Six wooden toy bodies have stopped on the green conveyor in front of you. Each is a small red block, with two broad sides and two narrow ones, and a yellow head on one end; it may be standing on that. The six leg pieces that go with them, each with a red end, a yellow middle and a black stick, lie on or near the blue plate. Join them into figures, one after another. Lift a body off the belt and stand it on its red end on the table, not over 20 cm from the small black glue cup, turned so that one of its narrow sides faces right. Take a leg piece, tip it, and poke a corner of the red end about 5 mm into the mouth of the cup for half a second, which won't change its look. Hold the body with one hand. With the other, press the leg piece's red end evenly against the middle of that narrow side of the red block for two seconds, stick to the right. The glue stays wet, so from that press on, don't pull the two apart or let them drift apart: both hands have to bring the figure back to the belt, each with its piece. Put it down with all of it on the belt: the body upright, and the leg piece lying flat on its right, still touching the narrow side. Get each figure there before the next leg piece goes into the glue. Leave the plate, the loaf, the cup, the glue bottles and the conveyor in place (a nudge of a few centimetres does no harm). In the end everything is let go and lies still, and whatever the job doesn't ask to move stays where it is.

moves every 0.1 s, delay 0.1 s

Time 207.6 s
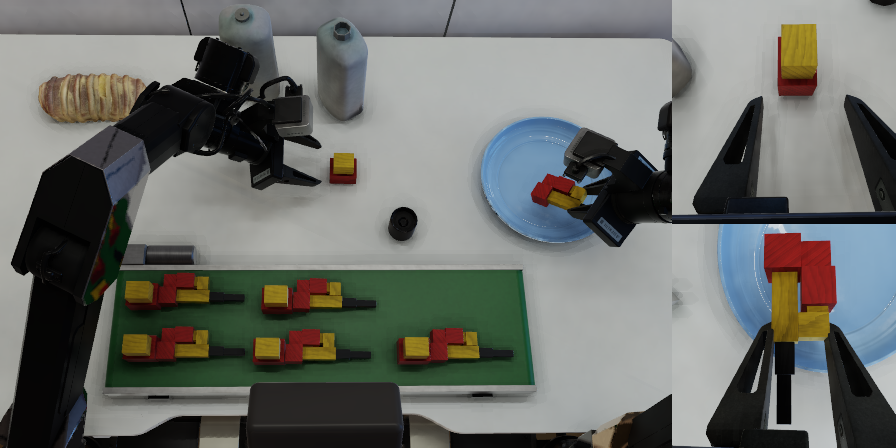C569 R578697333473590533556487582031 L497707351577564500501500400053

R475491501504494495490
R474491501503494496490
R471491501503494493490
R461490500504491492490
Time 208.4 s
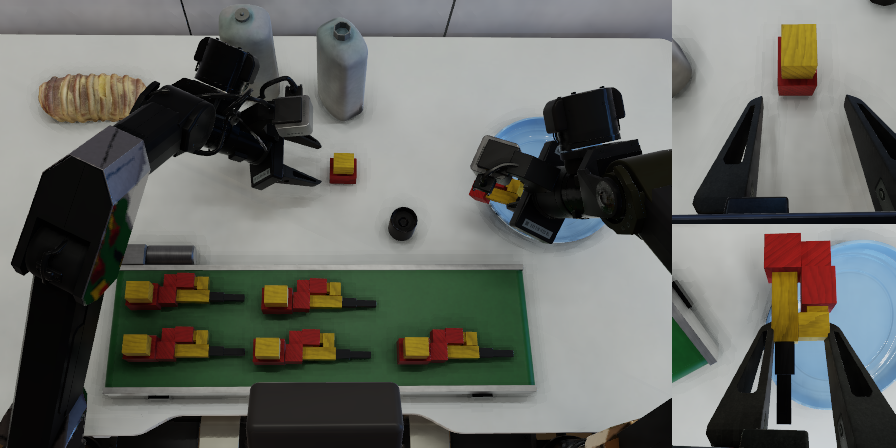C569 R556692333484591537538471588031 L497707351577564500501500400053

R474495499502494496490
R475496500502494496490
R475497500502495494490
R471497500502494495490
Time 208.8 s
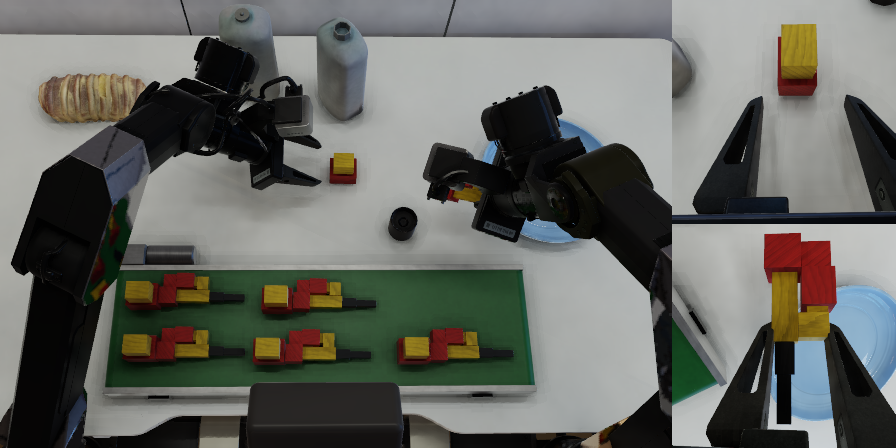C569 R545690333488591539528465589031 L497707351577564500501500400053

R477497500502495496490
R482497500502496497490
R485498500501497497490
R488499500501498498490
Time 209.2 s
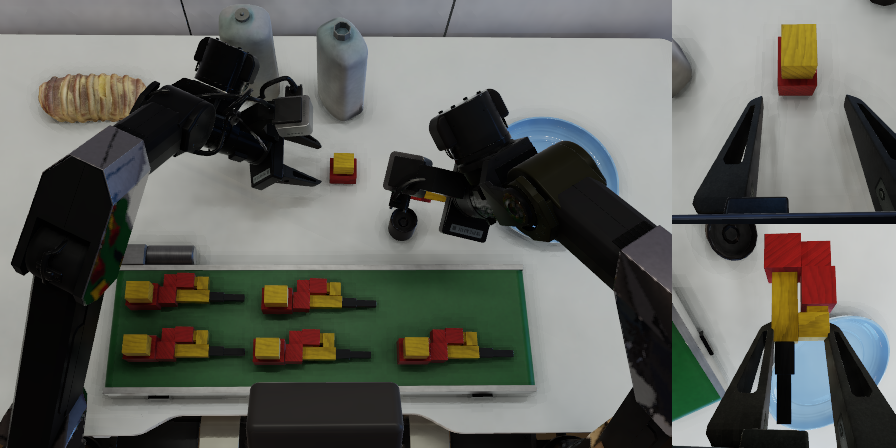C569 R538690333491591541521462590031 L497707351577564500501500400053

R490498500501498498490
R492498500
R492498500501498499490
R493499500
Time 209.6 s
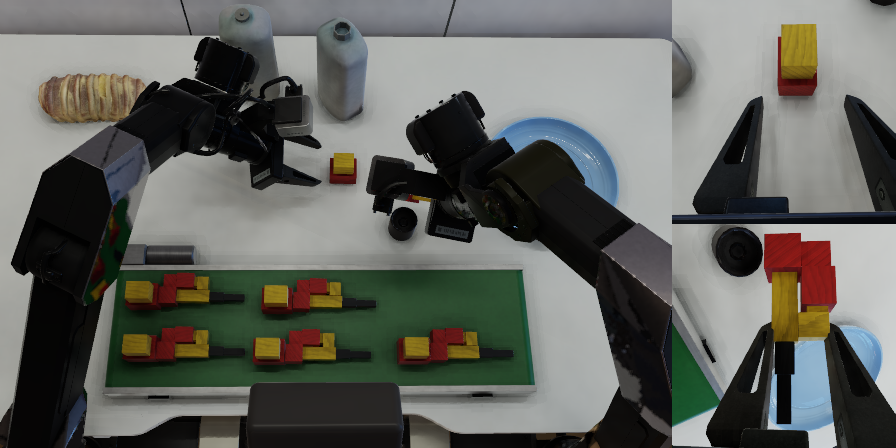C569 R534690333492591541518460590031 L497707351577564500501500400053

R493498500500498498490
R496498500
R497499501
R500499500
